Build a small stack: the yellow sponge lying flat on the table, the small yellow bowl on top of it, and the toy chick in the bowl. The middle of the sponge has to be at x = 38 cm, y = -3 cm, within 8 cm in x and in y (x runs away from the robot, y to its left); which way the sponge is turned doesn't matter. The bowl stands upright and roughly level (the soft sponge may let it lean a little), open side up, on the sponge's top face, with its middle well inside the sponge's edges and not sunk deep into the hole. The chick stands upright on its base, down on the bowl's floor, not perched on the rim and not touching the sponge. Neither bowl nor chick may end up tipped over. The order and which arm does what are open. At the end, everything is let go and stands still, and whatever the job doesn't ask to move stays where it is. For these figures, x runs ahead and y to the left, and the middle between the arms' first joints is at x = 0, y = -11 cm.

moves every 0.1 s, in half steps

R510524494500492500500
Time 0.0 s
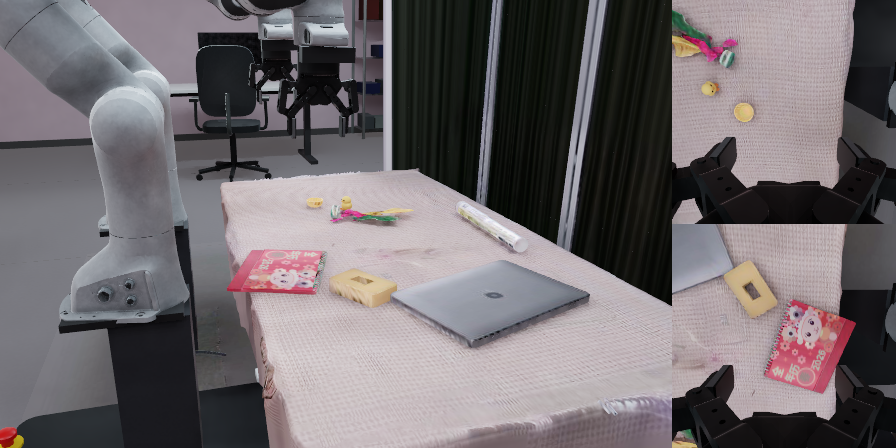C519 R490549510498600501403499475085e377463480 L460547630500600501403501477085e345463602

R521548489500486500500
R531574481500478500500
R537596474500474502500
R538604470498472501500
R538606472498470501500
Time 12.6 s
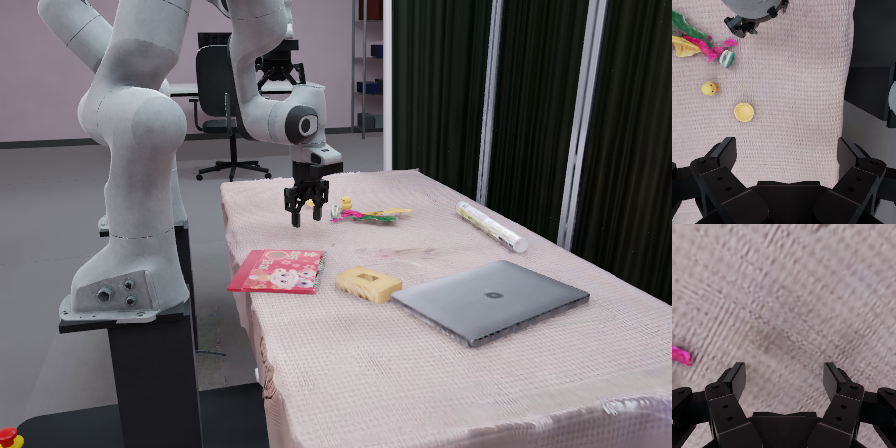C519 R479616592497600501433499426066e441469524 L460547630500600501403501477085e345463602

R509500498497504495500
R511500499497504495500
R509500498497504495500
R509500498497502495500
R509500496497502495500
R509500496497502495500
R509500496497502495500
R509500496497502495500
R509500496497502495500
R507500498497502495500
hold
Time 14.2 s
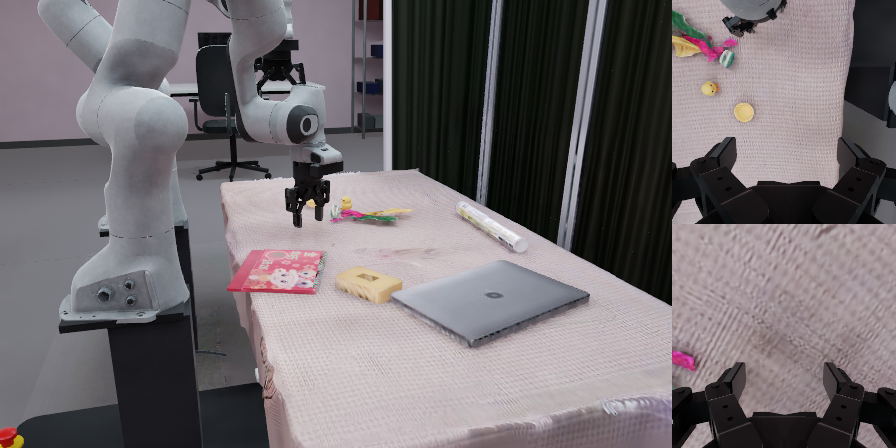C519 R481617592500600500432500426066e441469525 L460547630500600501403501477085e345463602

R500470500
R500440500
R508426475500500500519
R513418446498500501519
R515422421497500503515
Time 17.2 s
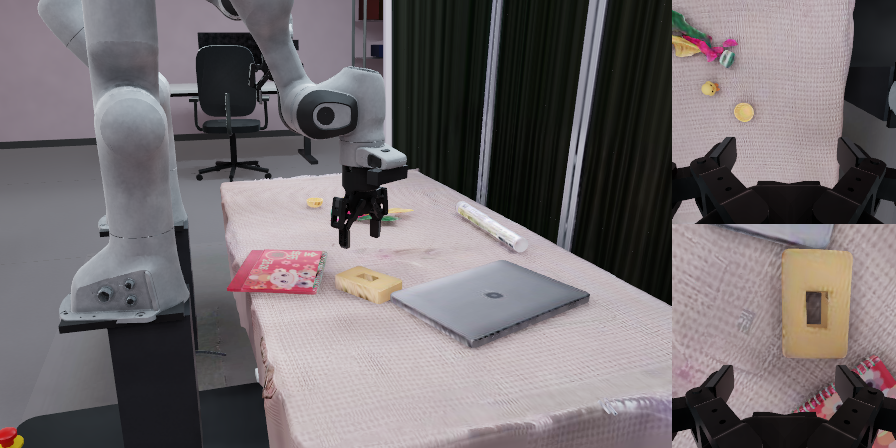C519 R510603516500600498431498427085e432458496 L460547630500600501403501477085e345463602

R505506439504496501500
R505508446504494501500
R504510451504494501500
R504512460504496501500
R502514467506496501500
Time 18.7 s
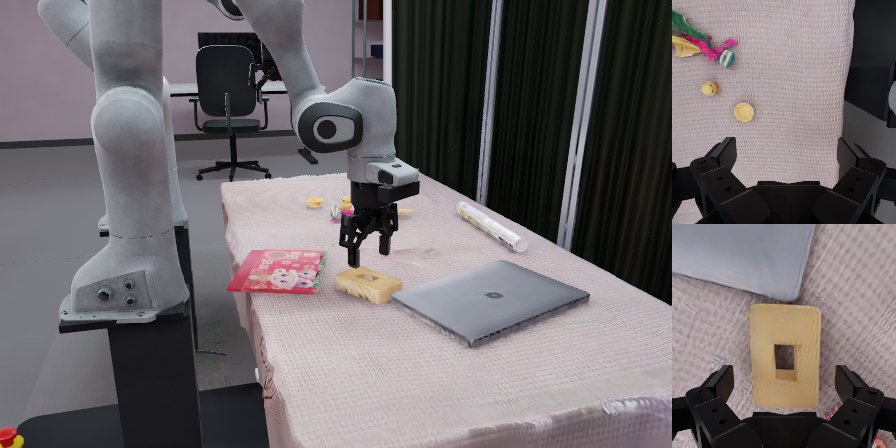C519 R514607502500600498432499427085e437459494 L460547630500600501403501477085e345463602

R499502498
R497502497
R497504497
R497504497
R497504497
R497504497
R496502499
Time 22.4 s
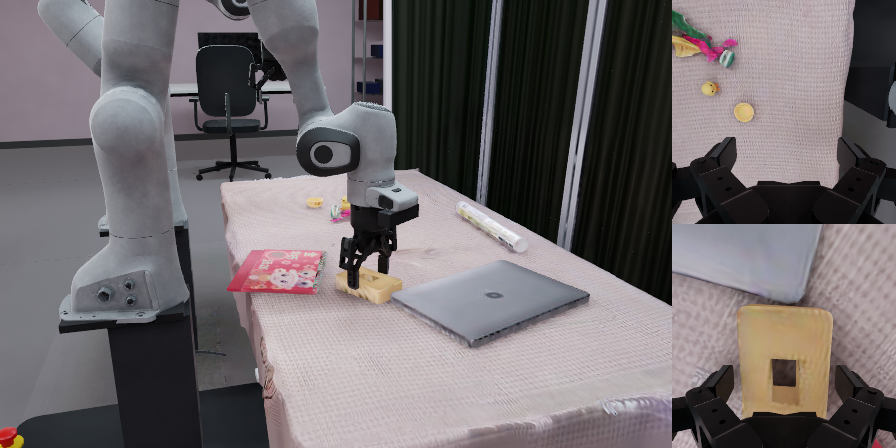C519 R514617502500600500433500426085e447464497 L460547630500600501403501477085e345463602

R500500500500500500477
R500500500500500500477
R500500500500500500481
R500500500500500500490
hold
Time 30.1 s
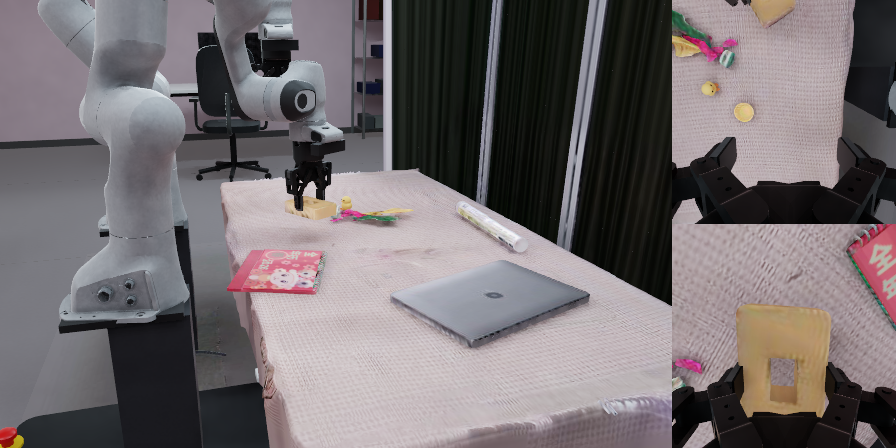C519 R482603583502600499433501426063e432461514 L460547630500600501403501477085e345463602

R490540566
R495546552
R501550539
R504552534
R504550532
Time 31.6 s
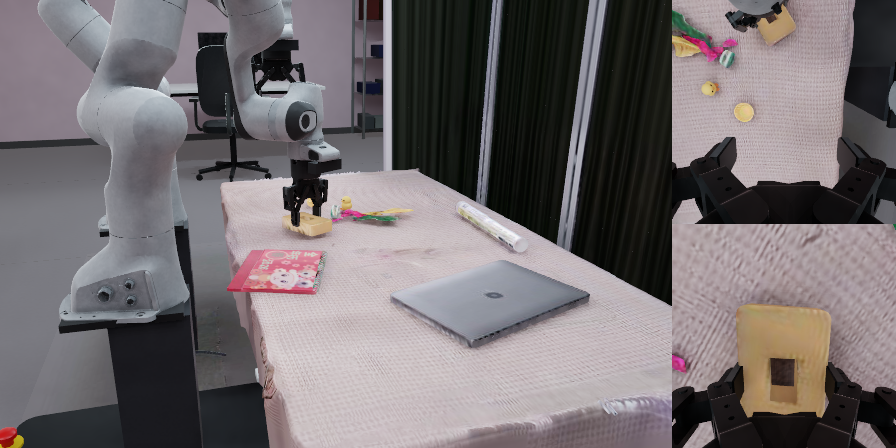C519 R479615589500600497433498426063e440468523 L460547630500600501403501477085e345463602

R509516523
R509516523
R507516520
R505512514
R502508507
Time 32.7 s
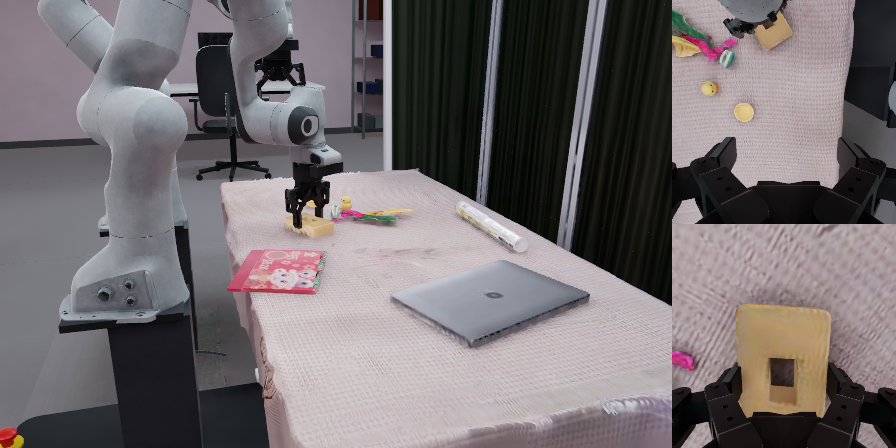C519 R481617592500600500433500426071e442470525 L460547630500600501403501477085e345463602

R500498500500500500519
R499498498500500500510
hold
hold
hold
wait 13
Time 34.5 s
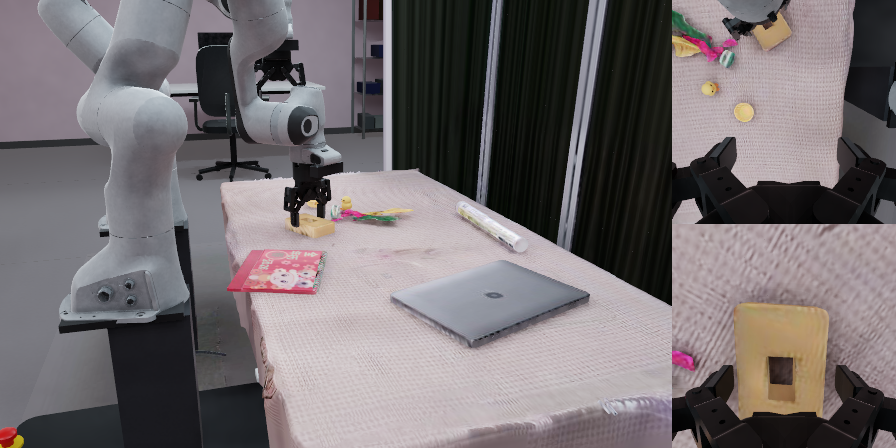C519 R480617592500600500433500426085e441469525 L460547630500600501403501477085e345463602

R499468498 L510524509500500500487
R500438498 L521550515500500500487
R500412490 L533574525500500500490
R498396477 L541592533
R496392468 L544598538
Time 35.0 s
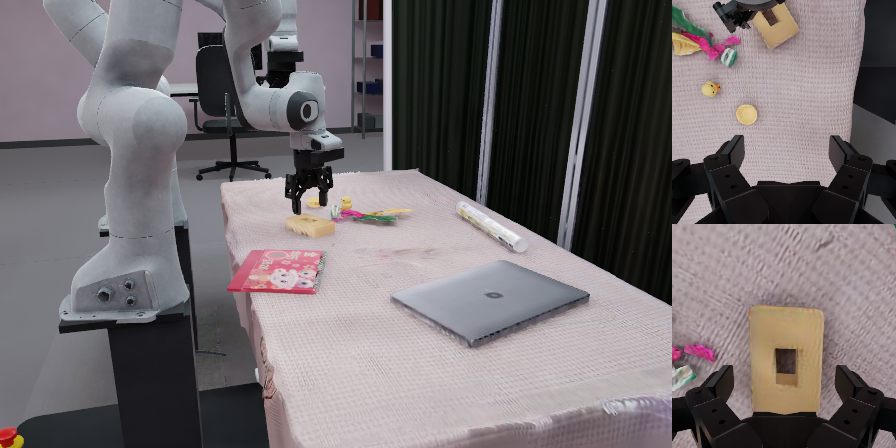C519 R482607592502600500432502427085e437465520 L464555632501600500403501476072e351461604

R493420469 L534574531
R494436451500496506500 L533572533
R495446437500496506500 L537572534
R499448421499496506500 L540580539
R498458434499496506500 L531568532
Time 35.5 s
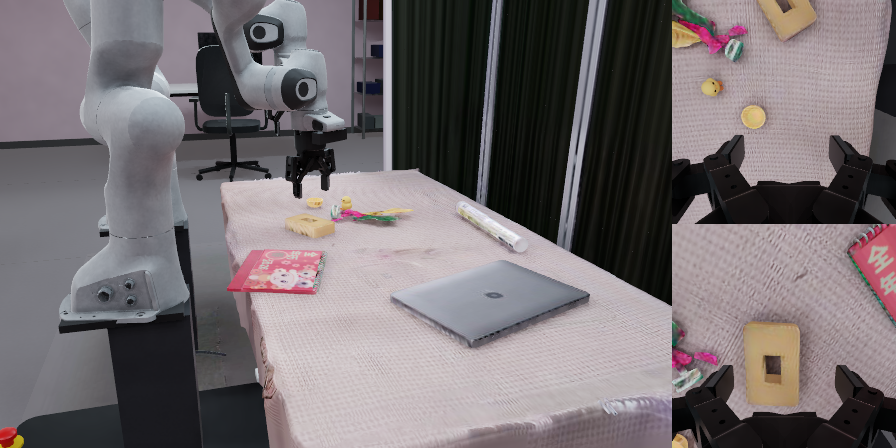C519 R484596583502600500432501427085e428459510 L470569636500600500403500476072e364456607

R499458430499496506500 L533574533
R498458423500496506500 L536578536
R501458414501496504500 L542586539
R499466428501496504500 L535570533
R500466424501496504500 L535574533
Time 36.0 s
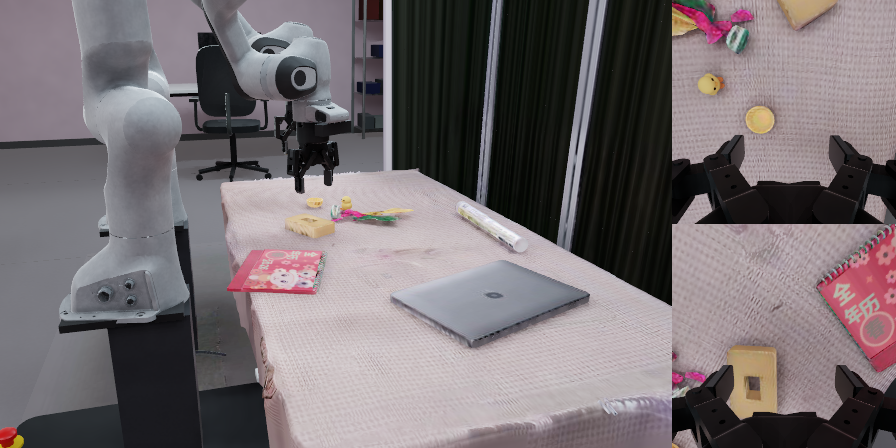C519 R486589570502600499432501427085e421456502 L474582639500600500403500476072e379455611

R499466419501496504500 L541576535
R502464410501496504500 L546584538
R501470428501496504500 L539568534
R502468426503496505500 L535570531
R501468422503496505500 L535568531
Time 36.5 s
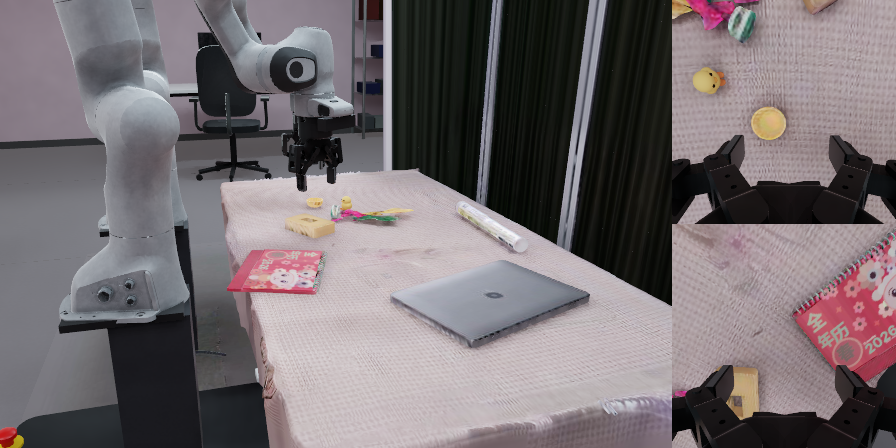C519 R488585557502600499432501427085e413455494 L478594643500600500403500476072e393456616

R503466412503496505500 L536572530
R501472430503496505500 L531558526
R501470430503496505500 L525552523
R497472435503494505500 L522544518
R499474438501494504500 L521538515
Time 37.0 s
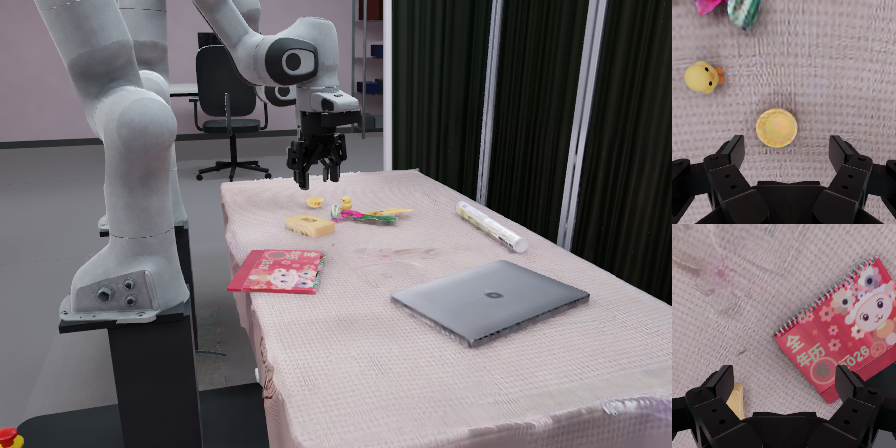C519 R489580544502600499431501427085e406455488 L481604645499600501403499477072e404459619

R500476440501494504500 L519532515
R499480454501494504500 L517524515
R499484461501494502500 L516516512
R498486467500494502500 L514510512
R499488469500494502500 L514506512
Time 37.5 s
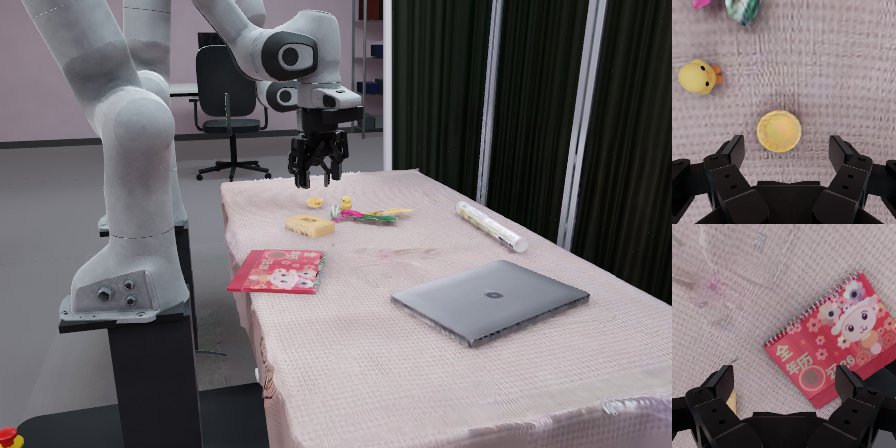C519 R490578537501600501431501427085e402455484 L481607645499600501403499477072e408460620

R499488469499494504500 L514504512
R501488469499494504500 L512504511
R501488469499494504500 L512504511
R501488469500494502500 L512506509
R500490475498494501500 L512506509
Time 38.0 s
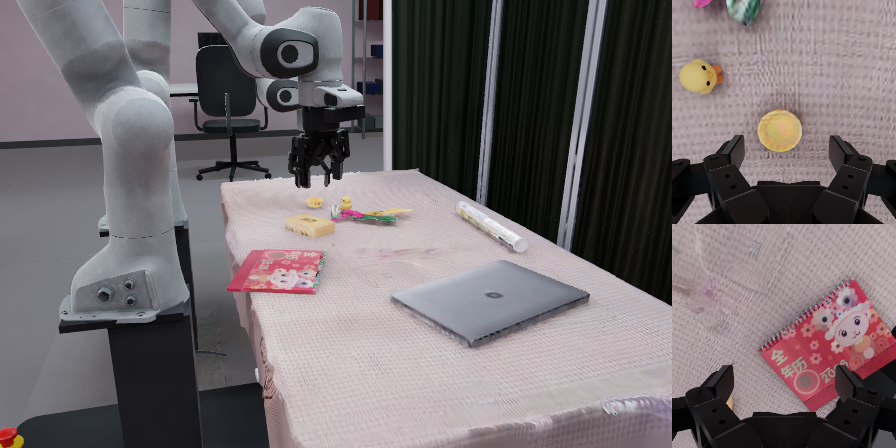C519 R491577533501600501431501427085e400456483 L481607646499600501403499477072e408460620

R499490481498494501500 L512506509
R498492485498494501500 L512504509
R497494489500494502500 L512504509
R497496489499494504500 L510504509
R499496489499494504500 L508504508
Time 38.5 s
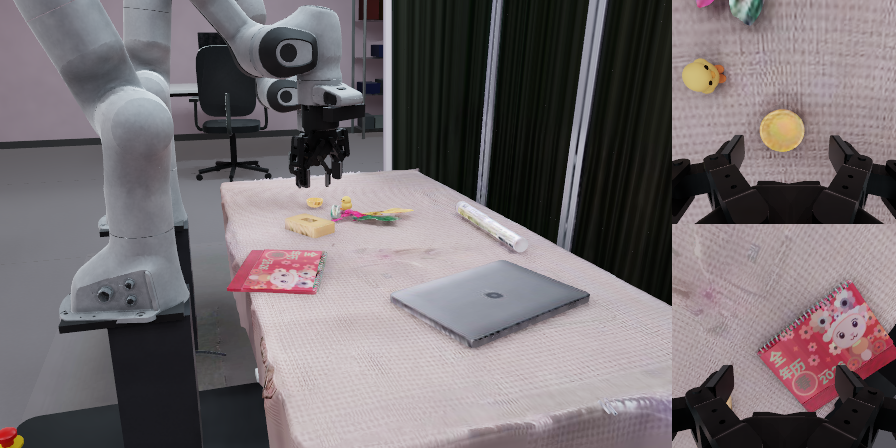C519 R491576533501600501431501427085e399456482 L482607646500600501403500477072e408460620

R499496489499494504500 L508504508
R499496489499494504500 L506504508
R499496489499494504500 L503504505
R500496490500494502500 L503502503
R500494492
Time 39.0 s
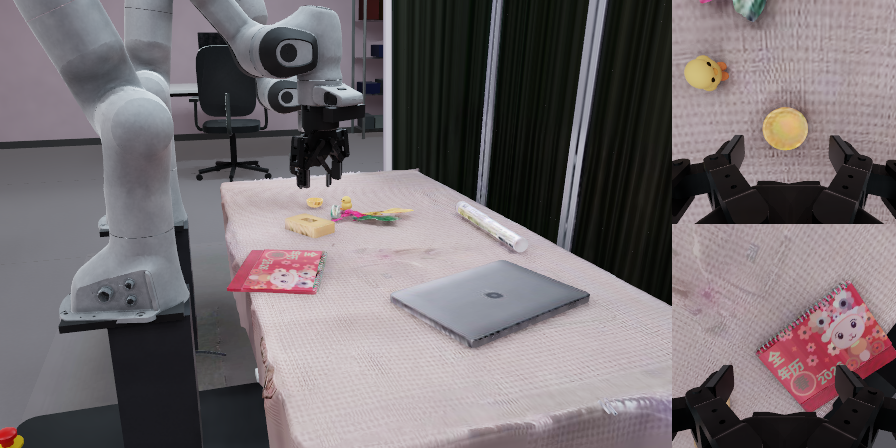C519 R490576532501600500432501427085e399456482 L483607647500600501403500477072e409461620

R500494492
R500494494
R500496494
R500496494
R500496494
R500496494
R499496496
R499496496
R499496496
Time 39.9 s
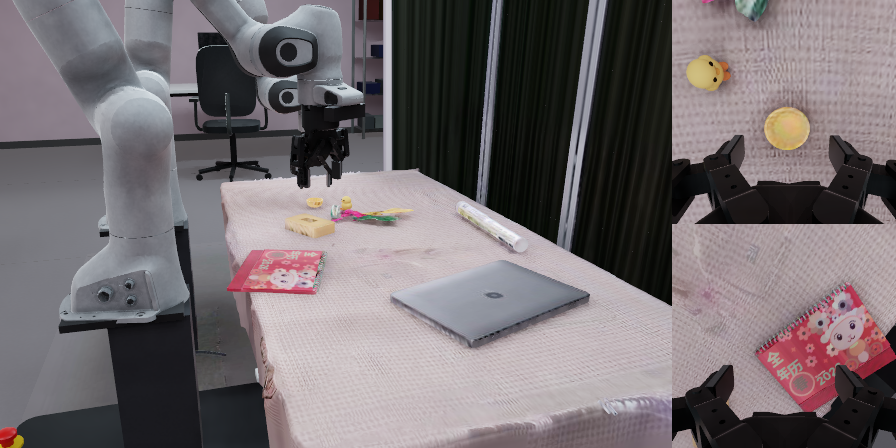C519 R490576532501600500433501426085e398456482 L483607647500600501403500477072e409461620

R499498496
R499498498
hold
hold
hold
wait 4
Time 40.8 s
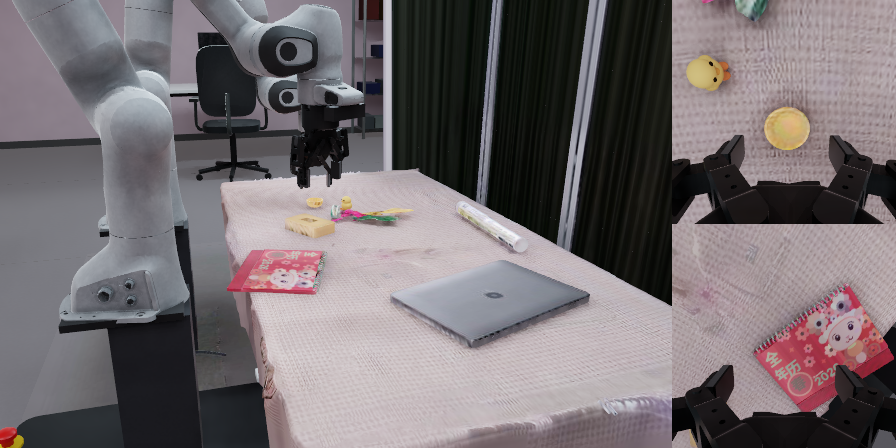C519 R490576531500600500433500426085e398456482 L483607647500600501403500477072e409461620

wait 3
L499516498
L499528498
L499538498
L497542497
L499534498
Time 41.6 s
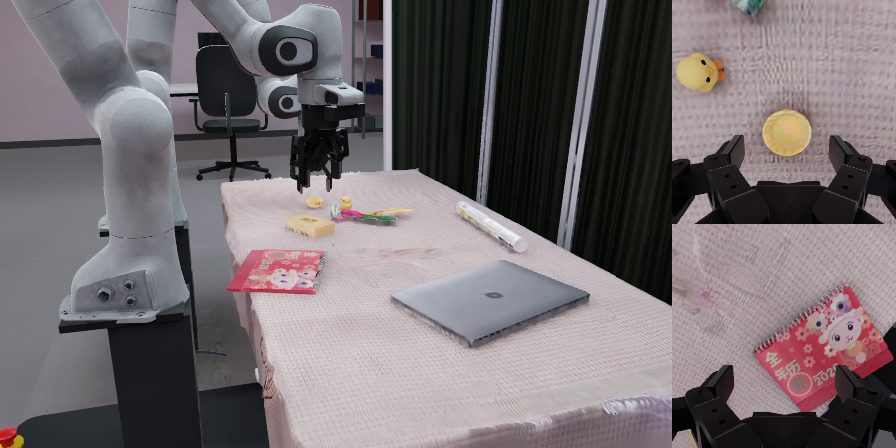C519 R490576531500600500433500425085e398456482 L483612647500600501403501477072e413462621

L501528496
L503522497
L503520497
L503520497
L503520497
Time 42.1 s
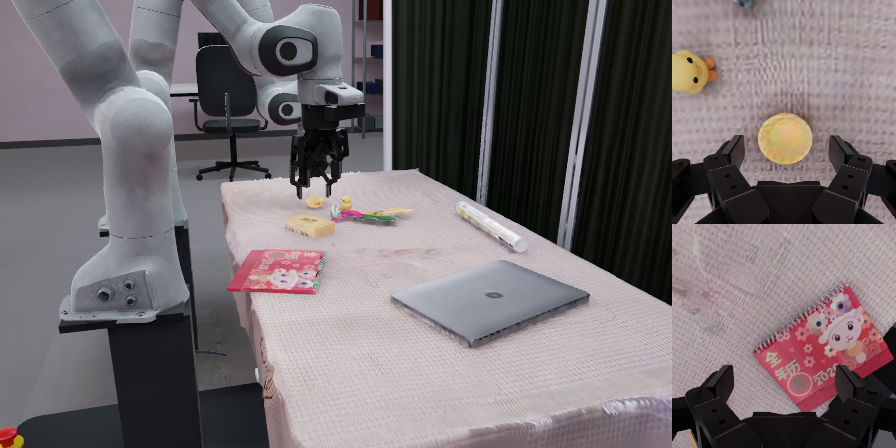C519 R490576531500600500433500425085e398456482 L482616647500600501403500477072e416464622

L503516495
L503510495
L505506495
L505502495
L505502495
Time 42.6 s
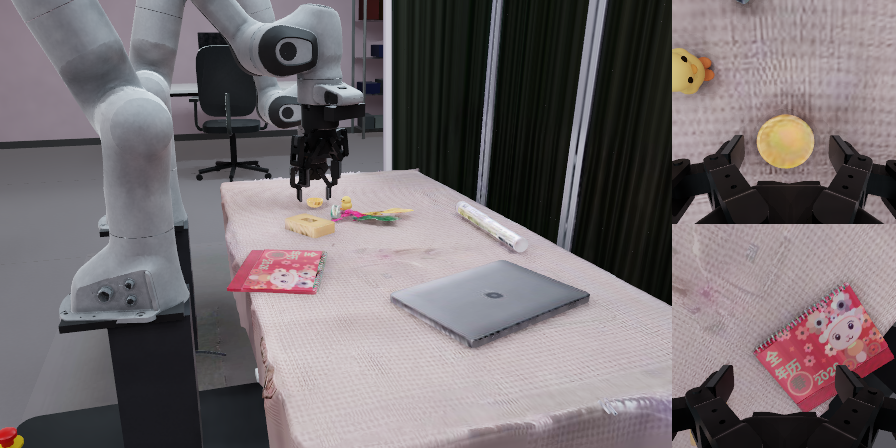C519 R490576531500600500433501426085e398456482 L482617647500600501403500477072e418465623

L503500495
L501502494
L501502494
L501502494
L501502494
L501502494
L503500495
L503500495
L503500495
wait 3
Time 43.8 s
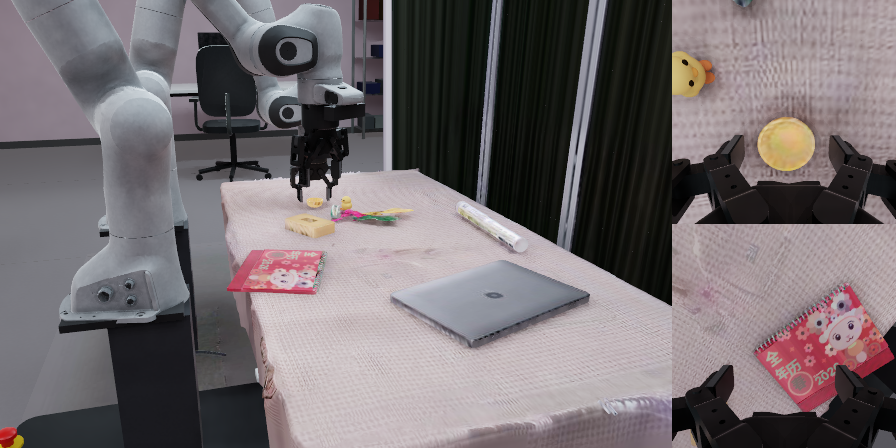C519 R490576531500600500433501426085e398456482 L483617647500600501403500477072e418465623

L500500498498500500460
L500500498498500500460
L500500500500500500460
L500500502500500500460
L500500502500500500460
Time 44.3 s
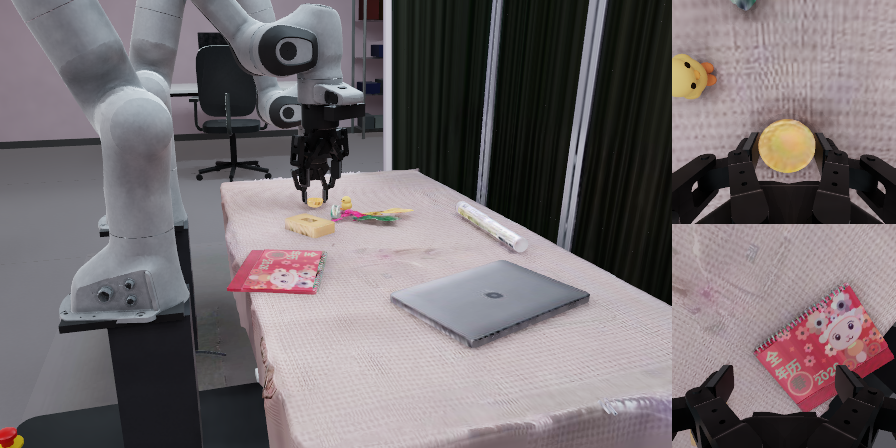C519 R490576531500600500433501426085e398456482 L483617646500600500403500477045e418465623

L498500501500500502460
L498500501500500502460
L498500501500500502460
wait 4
L498478500
L498456500
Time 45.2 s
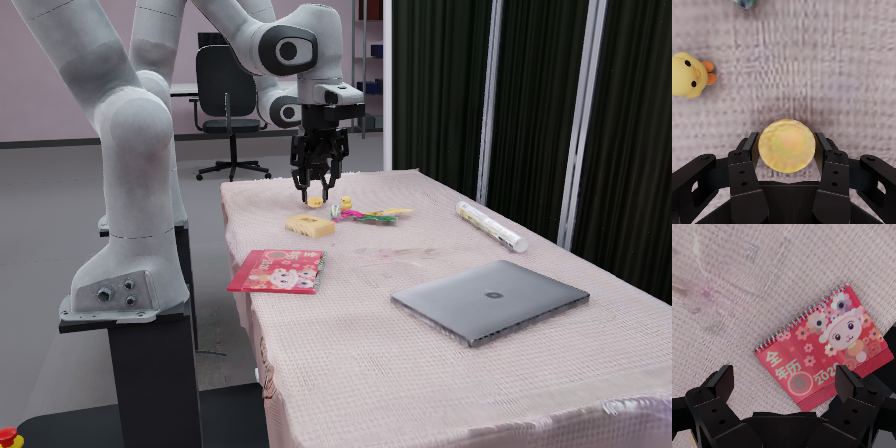C519 R490576531500600500433501426085e398456482 L483617647500600500403500477045e417464622

L496422483
L493392463
L487398435
L480414413
L470440398
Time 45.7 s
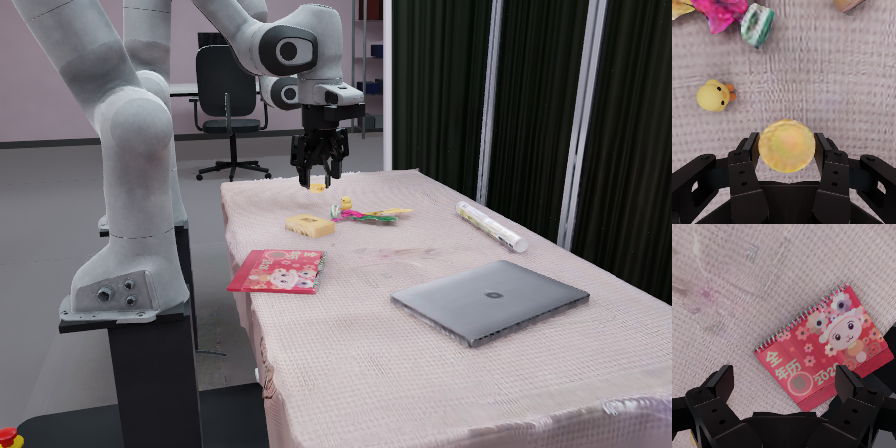C519 R490576531500600500433500426085e398456482 L485604640500600499403499478045e407460618

L463464390
L461480391
L462486396
L465488399
L467488399
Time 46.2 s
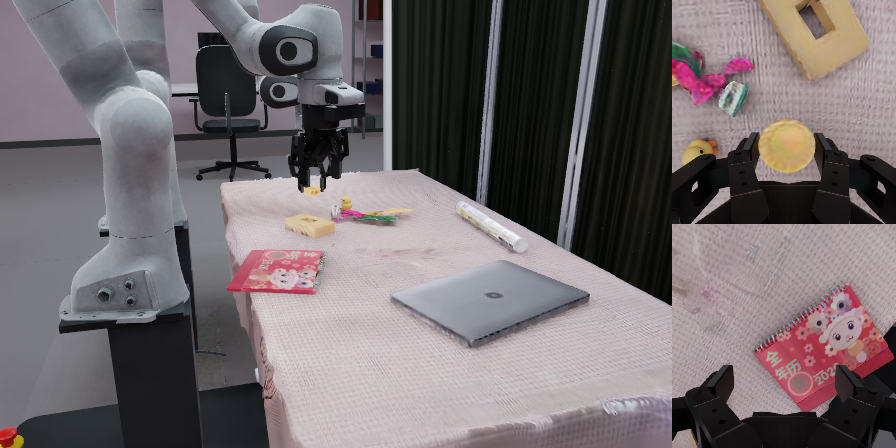C519 R490576531500600500433500426085e398456482 L482602620498600499402498478045e401458613

L469488400
L471494402503496497490
L471498408503496497490
L475500420503496495490
L481500444503496495490
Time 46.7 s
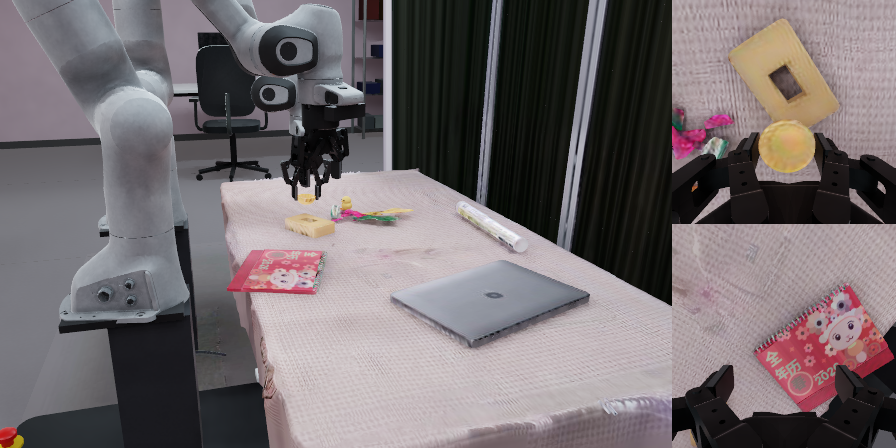C519 R490576531500600500433500426085e398456482 L479603603497600499402497478045e400457609

L483508461501496494490
L486516474501496494490
L487522478501496494490
L487526478501496496490
L489524479
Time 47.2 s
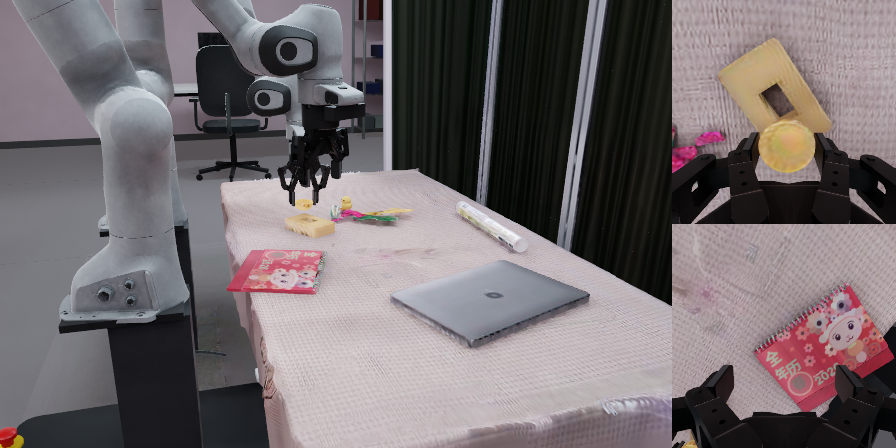C519 R490576531500600500433500426085e398456482 L477606599498600499403498478045e402458608

L492522484
L495522488
L496522493
L495522495
L495518495
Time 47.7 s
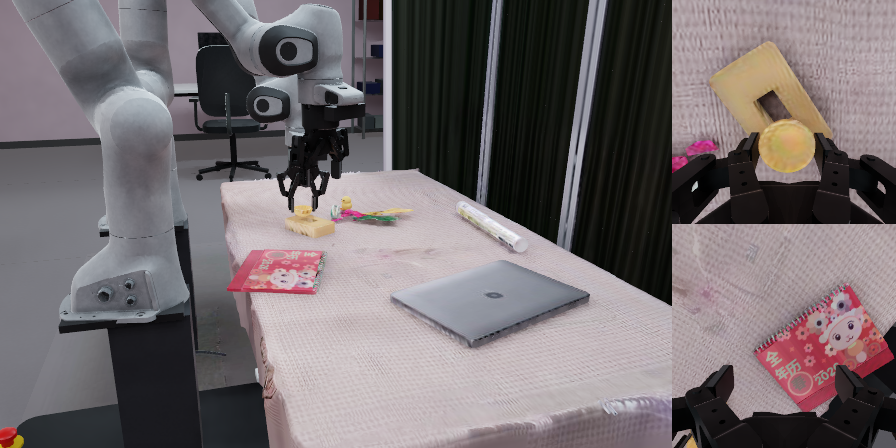C519 R490576531500600500433500426085e398456482 L477609598498600499403498478045e405459609

L497512495
L497506495
L499502498503498495490
L499500498503498495490
hold
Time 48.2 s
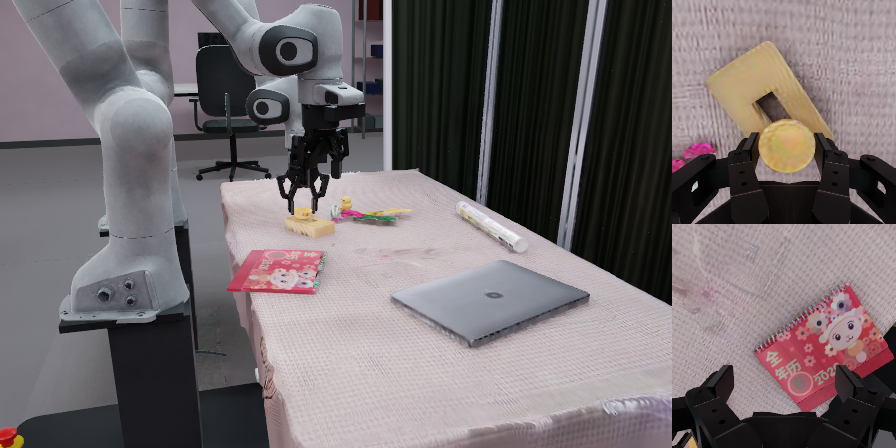C519 R490576531500600500433500426085e398456482 L477610597498600499403498478045e407459609

L497500497
L497500497
L495500497
L494500499
L496500501
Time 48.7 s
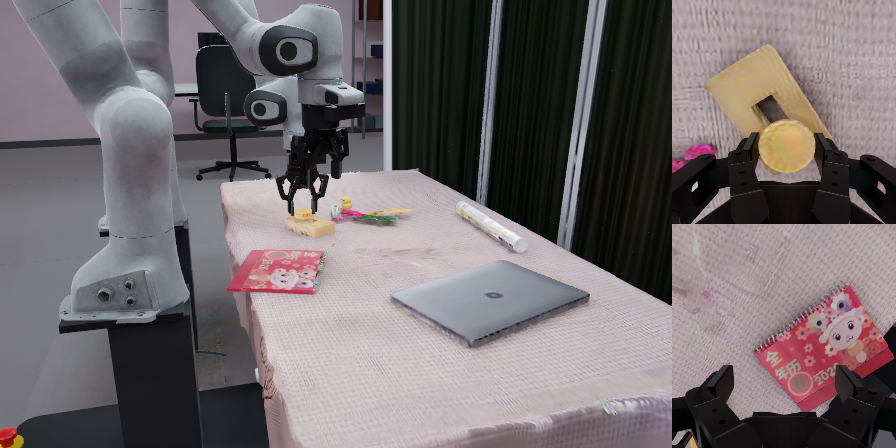C519 R490576531500600500433500426085e398456482 L477611597500600500403500477045e407459608

L497498503
L499496504
L499496504
L500496502
L500496502
L500496502500500500526
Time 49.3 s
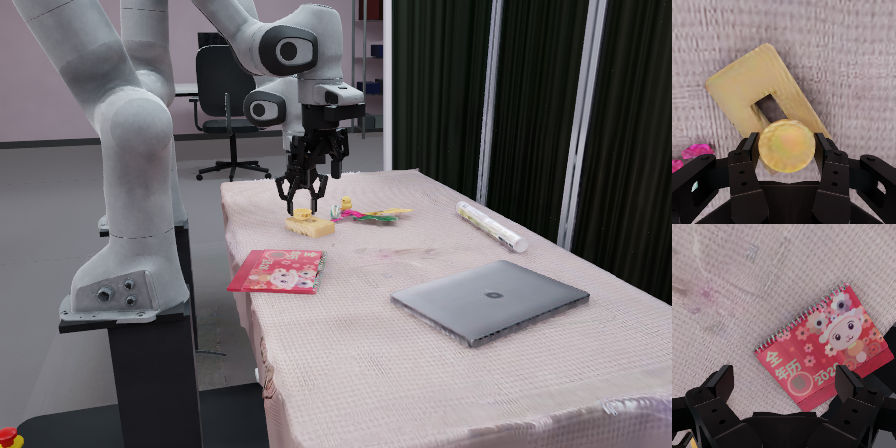C519 R490576531500600500433500426085e398456482 L476611597500600500403500477045e407459608

L500496502500500500526
L500496502500500500526
L500496502500500500520
L500496502500500500511
L500496502
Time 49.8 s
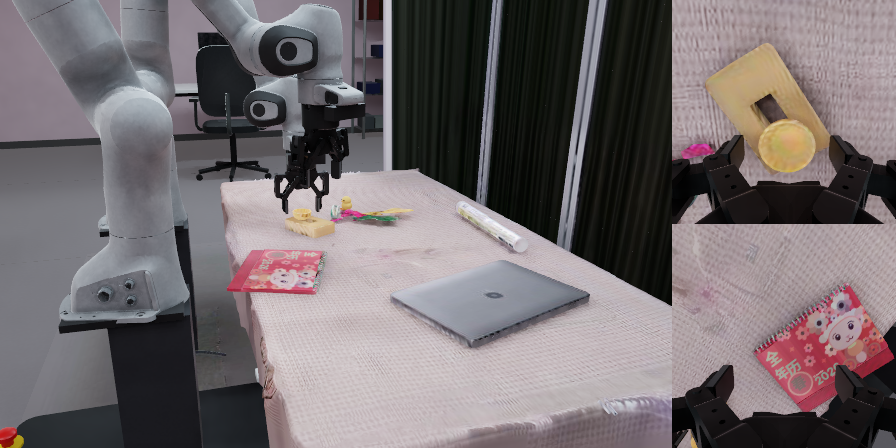C519 R490576531500600500433500426085e398456482 L476611597500600500403500476072e406459608

L500496502
L500496502
L500496502
L500496502
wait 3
L498474500
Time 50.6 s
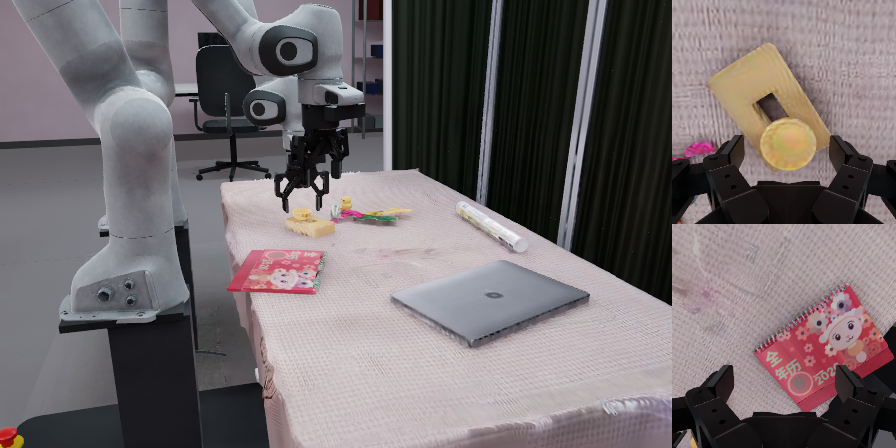C519 R490576531500600500433500426085e398456482 L477610597501600500403501476072e405459608

L498450500
L518432525500514502484
L537420548500530500484
L553436569500536500487
L564458582500538500500
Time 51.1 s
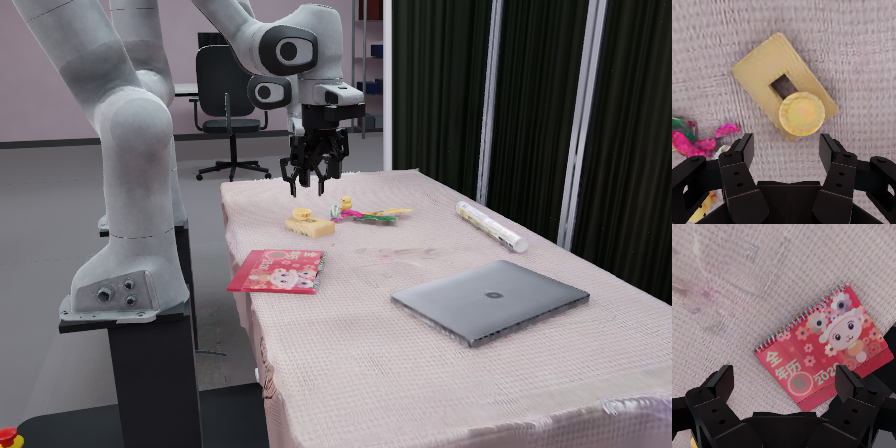C519 R490576531500600500433500426085e398456482 L481599603502600501401502488056e397457609

L562480581500536502500
L563496579499536504500
L565506578499538506500
L568512575499536506500
L572518576499536506500
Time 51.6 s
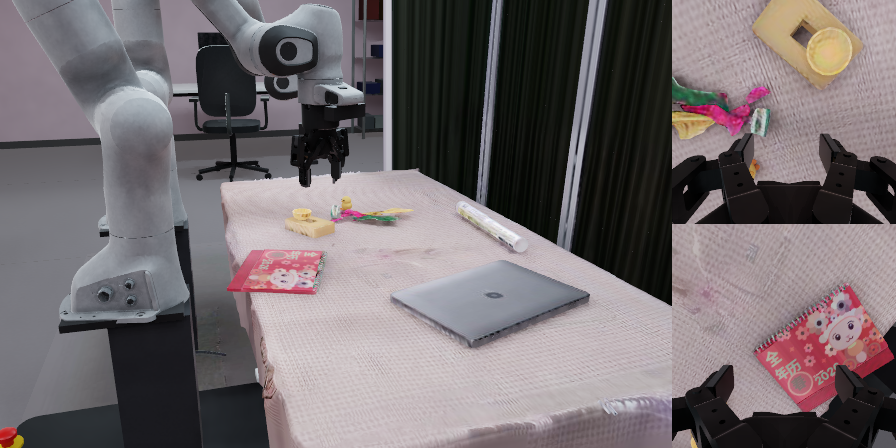C519 R490576531500600500433500426085e398456482 L490595618503600501400503509056e400457612

L573522578499538506500
L572524576499536506500
L565528570499532506500
L559530560499528506500
L550532547499524506500
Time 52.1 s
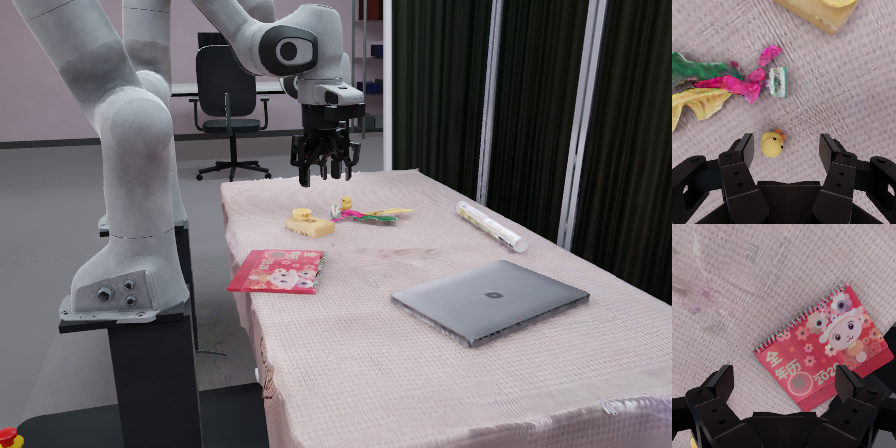C519 R490576531500600500433500426085e398456482 L499597630502600500404502528056e409460616

L544530538499520506500
L536526530499516504500
L531526524499512504500
L526528521499510504500
L524530520499508504500
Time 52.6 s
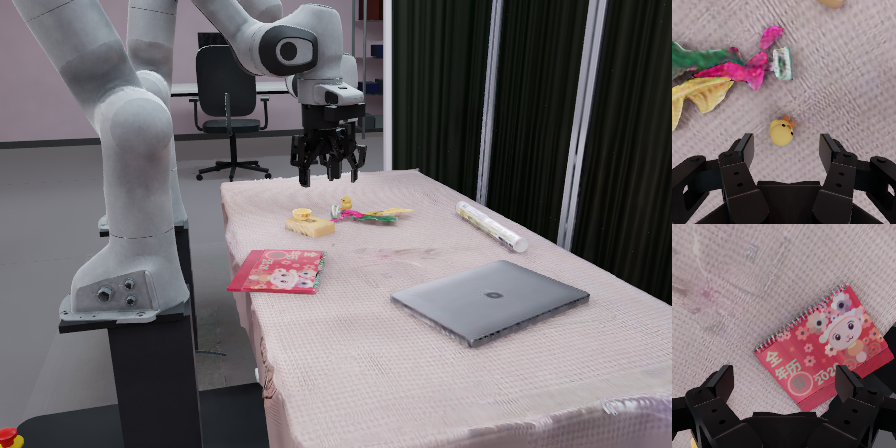C519 R490576531500600500433500426085e398456482 L503599634502600500406502535056e413462618

L522532520499508504500
L522532520499506504500
L522530520500506502500
L521526515
L519522513
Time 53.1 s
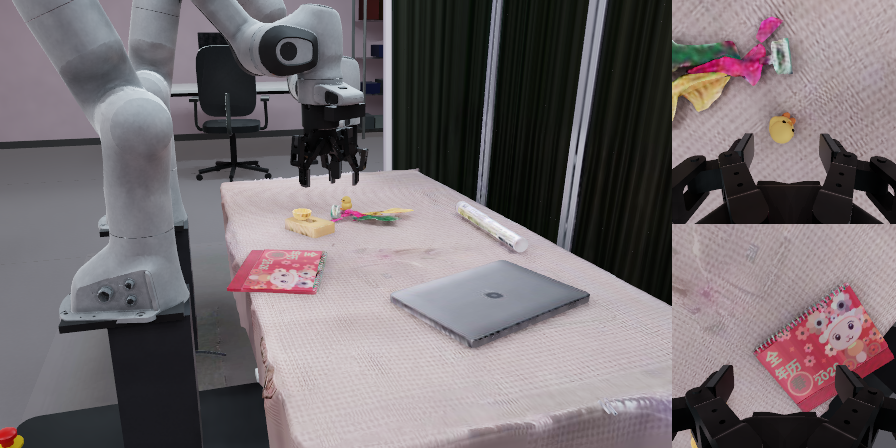C519 R490576531500600500433500426085e398456482 L504601636501600500407501537056e416463619

L518518511
L516516510
L516516510
L516516510
L516516510
L516516510
L515516508
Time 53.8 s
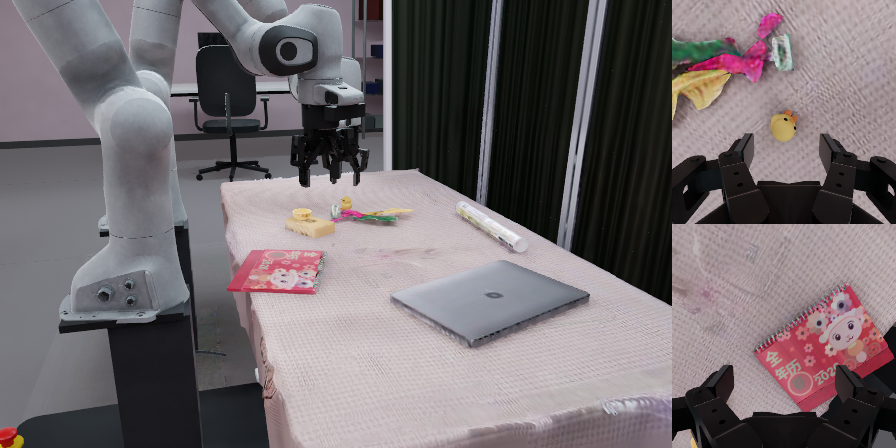C519 R490576531500600500433500426085e398456482 L505602637500600500407501538056e417464619

L511514505
L508510502
L506504500
L505500497
hold
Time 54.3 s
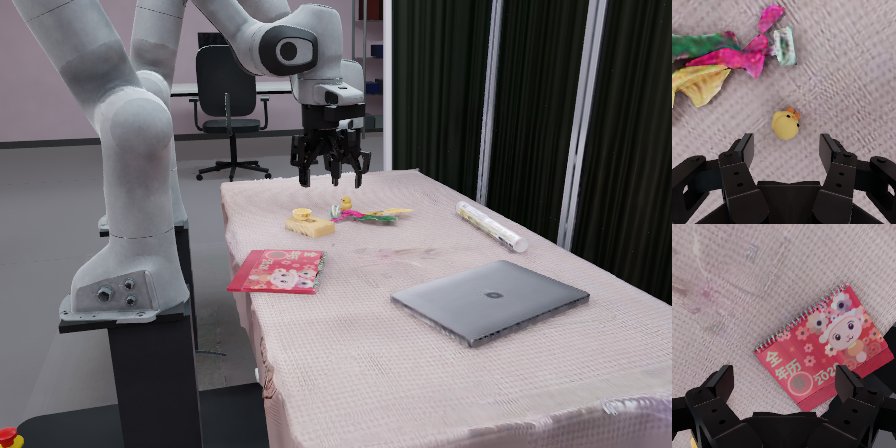C519 R490576531500600500433500426085e398456482 L506604638500600500408500538056e419465620

hold
hold
hold
hold
hold
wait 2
